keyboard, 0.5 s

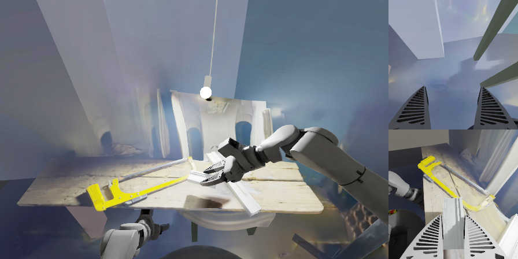R 42 507 418, -67 71 22, 30 -1 95, 49. L -197 840 390, 2 86 51, 100 -2 -1, 119. Base. Camera 591, 0 55 83, 100 0 0

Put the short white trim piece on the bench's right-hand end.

R> d91 f4 s10 e12 x13 L> x1
